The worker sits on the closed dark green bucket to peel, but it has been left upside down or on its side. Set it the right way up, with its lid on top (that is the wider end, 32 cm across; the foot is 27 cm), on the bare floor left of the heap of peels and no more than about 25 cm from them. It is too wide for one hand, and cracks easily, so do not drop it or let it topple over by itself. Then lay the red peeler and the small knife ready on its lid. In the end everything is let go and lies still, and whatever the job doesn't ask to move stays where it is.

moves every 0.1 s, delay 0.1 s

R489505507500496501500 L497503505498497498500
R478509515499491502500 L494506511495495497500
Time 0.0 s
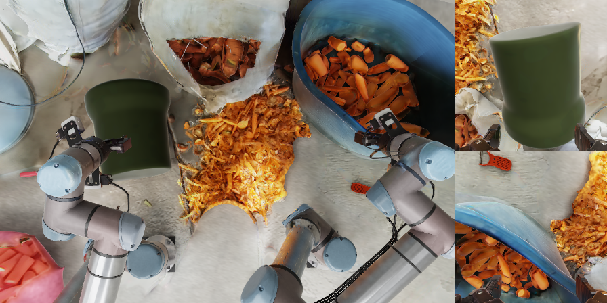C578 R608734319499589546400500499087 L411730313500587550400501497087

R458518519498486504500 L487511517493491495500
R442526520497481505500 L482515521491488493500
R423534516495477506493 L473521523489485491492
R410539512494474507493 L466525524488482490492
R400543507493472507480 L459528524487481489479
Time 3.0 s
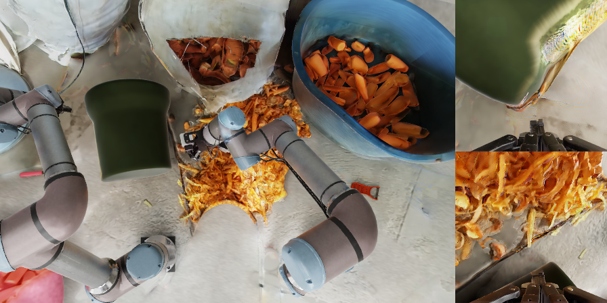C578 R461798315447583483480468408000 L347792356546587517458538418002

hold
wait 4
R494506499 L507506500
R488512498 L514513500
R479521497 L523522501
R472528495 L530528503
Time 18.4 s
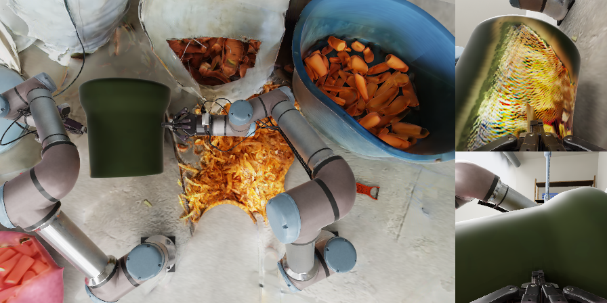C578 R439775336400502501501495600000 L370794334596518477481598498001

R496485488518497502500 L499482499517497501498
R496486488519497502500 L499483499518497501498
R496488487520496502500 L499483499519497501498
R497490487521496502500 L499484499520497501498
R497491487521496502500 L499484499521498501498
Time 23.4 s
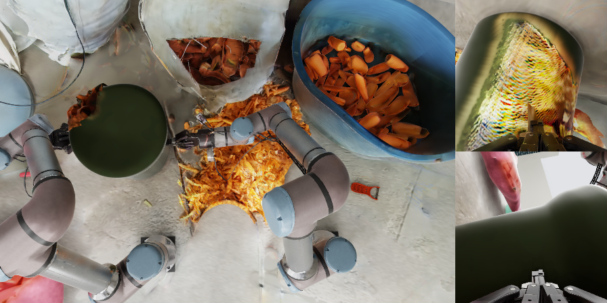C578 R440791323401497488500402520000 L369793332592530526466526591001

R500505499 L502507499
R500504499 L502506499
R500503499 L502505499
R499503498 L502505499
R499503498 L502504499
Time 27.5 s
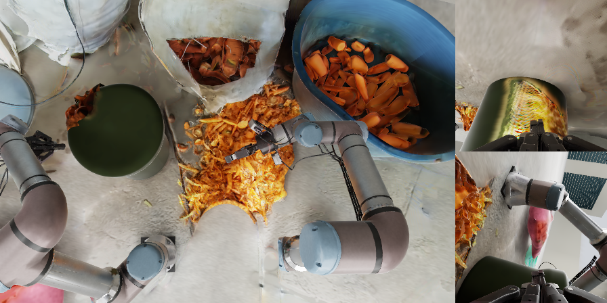C578 R500776304410521462492405468001 L343798320578561516470513594002

R612515474527496486511 L472506486499505519514
R611518472525497486511 L472506487499504519506
R609523468524497485514 L473506487499504518513
R607525465523497485511 L473506488499504518513
R605529461522497484524 L473506487499505518514
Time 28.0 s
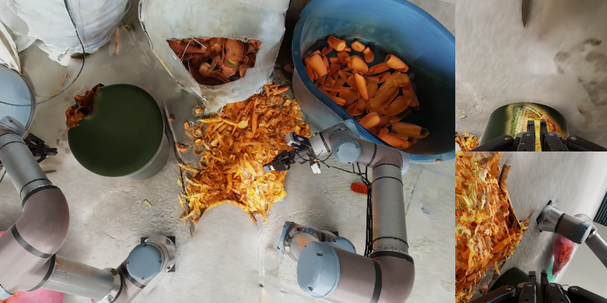C578 R537781295417545468480422441011 L333800315564576512473508596012

R603531459520496484521 L473506487499505518510
R602534457520496484528 L471506486499505519519
R601535456519495483523 L470506486499505519515
R601535458519494483527 L468506485499505520519
R602535460519493482522 L465506484499505521515
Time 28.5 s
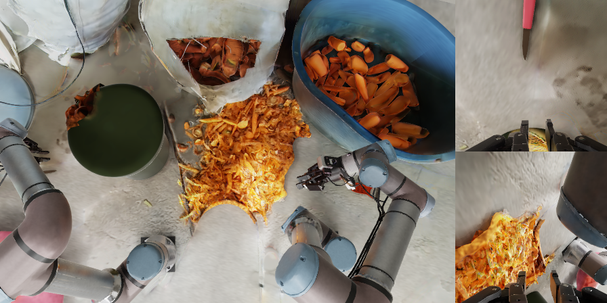C578 R568791284427565477471441425038 L325803311548587508477504597026

R605532467519492482522 L463505483499505522515
R608530473520492481515 L461504482499506523511
R611525483520491481512 L460502482498506524508
R613521492521491480507 L459501482498506524500
R613516502521492480500 L461500484498505523500
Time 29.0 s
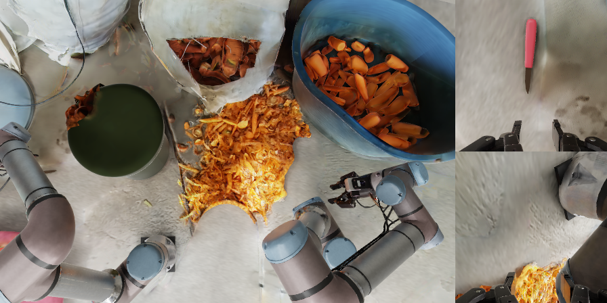C578 R597799276441580486469462413058 L314804306530595504481502598040

R613512511521492480500 L462500485498505522500
R606508518520493481500 L466500487498504519500
R598506523519493482500 L470500489498504517500
R582506524516494485500 L476503492498503514500
R568508524514495488500 L481506494499502511500
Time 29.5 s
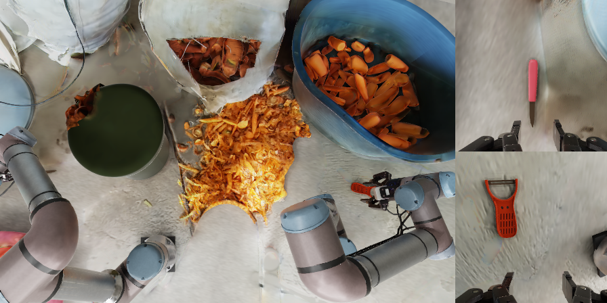C578 R629803280459591501471488405060 L303805302509600501486500599041

R547506518510497492500 L488505496499502508500
R530505512507498495500 L493504498500501505500
R517503507504499497500 L497502499
R509501503
R504501502
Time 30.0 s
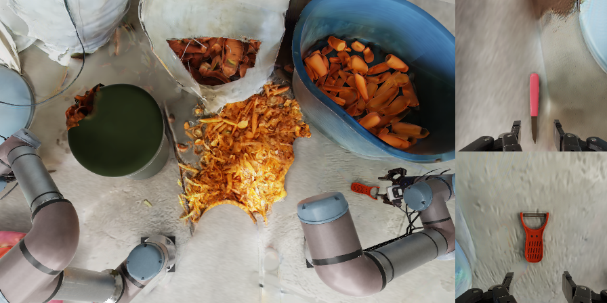C578 R643805285467594509473500404060 L300807300501600500487501599041

R502500501
hold
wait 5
R497510500 L498510500
R495520501 L496519499
R492534502 L492533498
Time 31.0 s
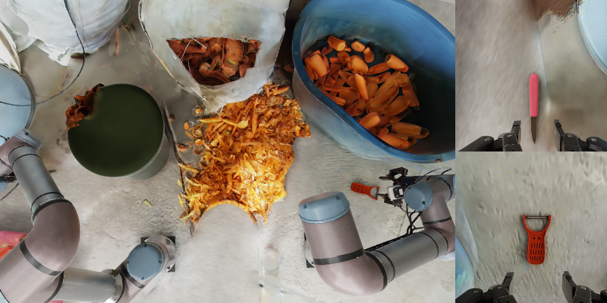C578 R644806285467594510474501404060 L300807300500600500488500599041

R489546502 L490545497
R488554503 L489554496
R486560503 L488559496
R486560503 L489560496
R487558503 L491558496
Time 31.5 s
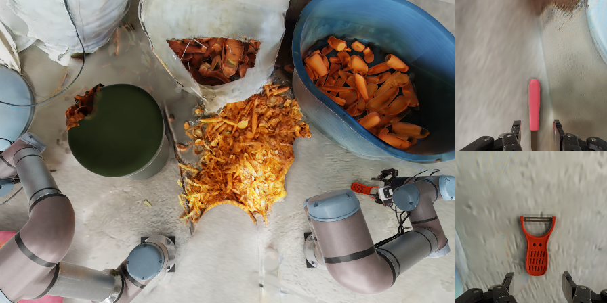C578 R641819286467594510474501404060 L297819300500600500488500599041

R489549502 L494549497
R491540501 L496541498
R494527501 L498528498
R496516500 L499518499
R497509500 L500511499
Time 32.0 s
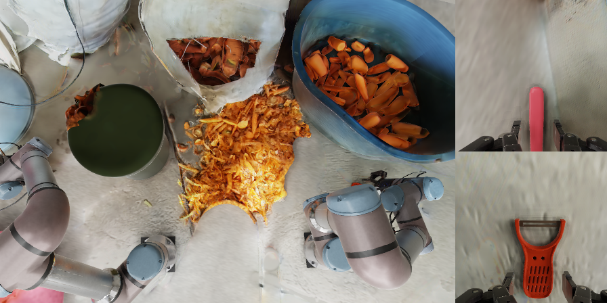C578 R639832287467594510474501404060 L295832299500600500488500599041

R498505500 L500507499
R498503500 L500504499
R499501500 L500503499
L500503499
L500502499
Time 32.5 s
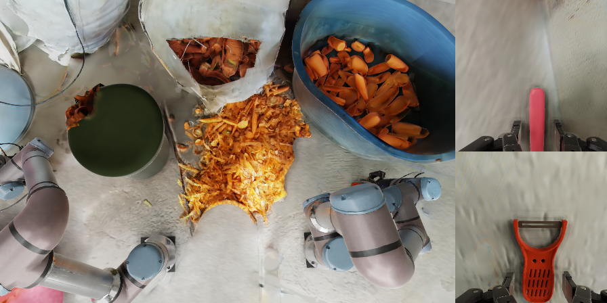C578 R638834287467594510474501404060 L295834299500600500488500599041

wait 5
R500501500
L500500500
R500502500 L500501500
R500503500 L500502500
R500503500 L500502500
R500503500 L500503500
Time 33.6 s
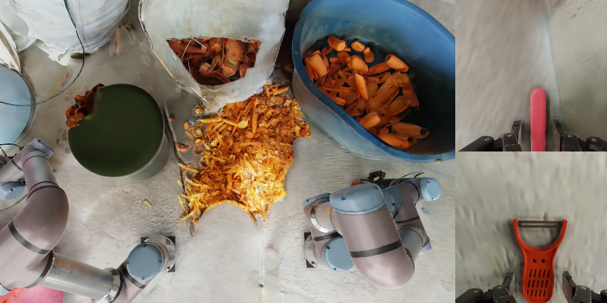C578 R638834287467594510474501404060 L295835299500600500488500599041

R500503500 L500503500
R500503500 L500503500
R499503500 L500503500
R499503500 L500504500
R499503500 L500504500
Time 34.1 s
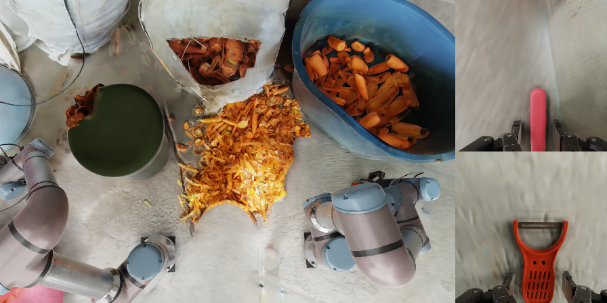C578 R638835287467594510474501404060 L295835299500600500488500599041

R499503500 L500504500
R499503500 L500504500
R500500500 L500500500
hold
L500499500
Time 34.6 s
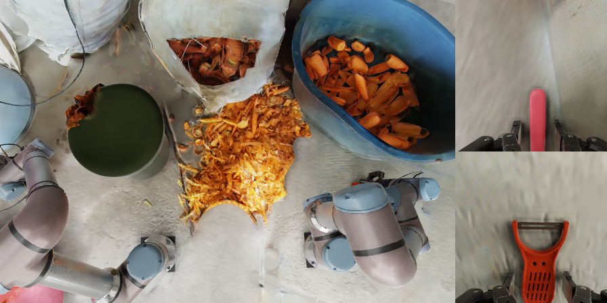C578 R638836287467594510474501404060 L295836299500600500488500599042

L500498500
L500497500
L500496500
L500496500
L500496500
L499497501
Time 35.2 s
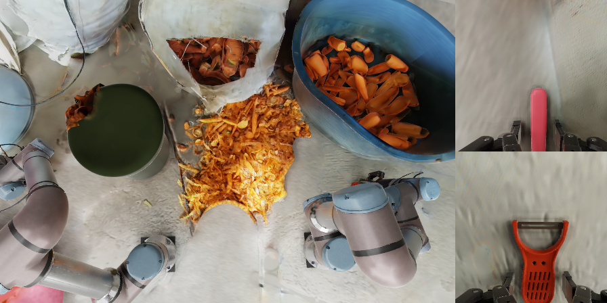C578 R638835287467594509474500404060 L295836299500600500488500599042

L499497501
L499498501
R500502500
R500502500
R500503500
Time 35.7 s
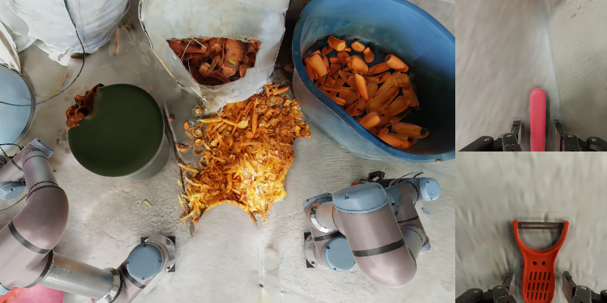C578 R638835287467594510474501404060 L295835299500600500488500599042

R499503500
R499503500
R498503500
R498504500
R498504500
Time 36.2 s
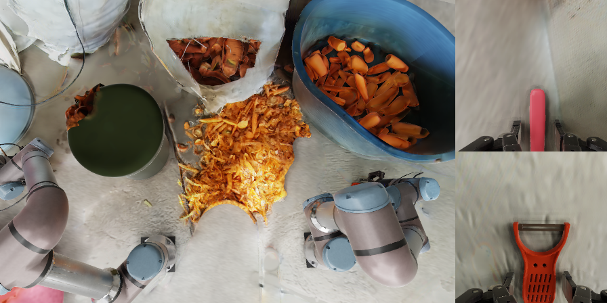C578 R638836287467594510474501404060 L295835299500600500488500599042

R500500500
hold
R500499500
R499498499
R500499500
R500498500 L500499500
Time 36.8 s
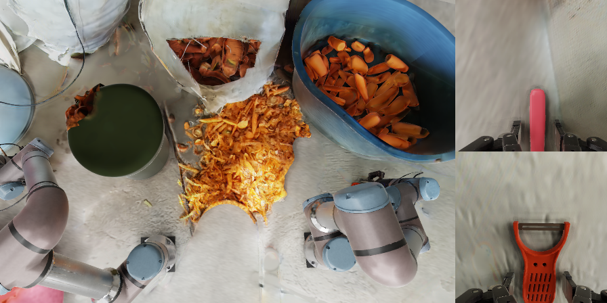C578 R638836287467594510473501404060 L295835299500600500488500599042

R500497500
R500497500
R500496500 L500498500
R500497500 L500498500
R500498500500500500460 L500498500500500500460
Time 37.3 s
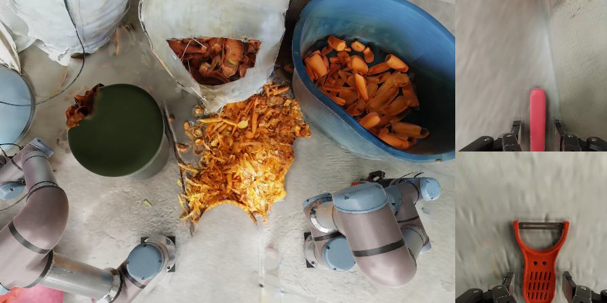C578 R638835287467594510474501404060 L295835299500600500488500599042

R500499500500500500460 L500498500500500500460
R500499500500500500460 L500498500500500500460
L500499500
R500500500500500500460 L500500500500500500467
R500500500500500500462 L500500500500500500482
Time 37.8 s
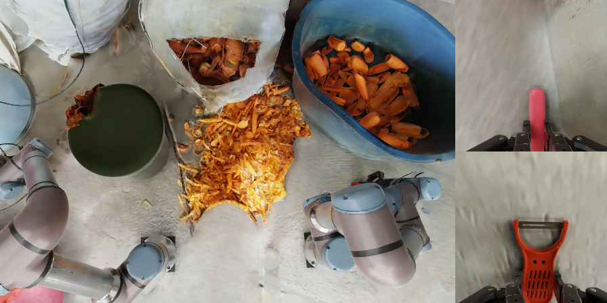C578 R638835287467594510474501404039 L295834299500600500488500599018

R500500500500500500462 L500500500500500500482
R500500500500500500462 L500500500500500500482
hold
L500501500
L500501500
L500501500
hold
L500500500
L500500500
hold
R493493490498501500490 L502489500
R487485481495502501490 L504477501501500499490
R471479466491504503490 L509459501502500498490
R458476455487506504490 L514443503504501497490
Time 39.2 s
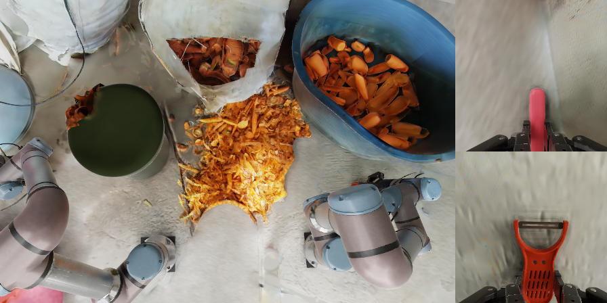C578 R637832284467594508473498404038 L295831299501600500488500599018

R443473452484508505490 L521424504505501497490
R432472453482508505490 L527410505506502497490
R429471466484508504490 L532399505507503498490
R429470478485507502490 L536394505507503499490
R432468494489505500490 L539391504507504500490
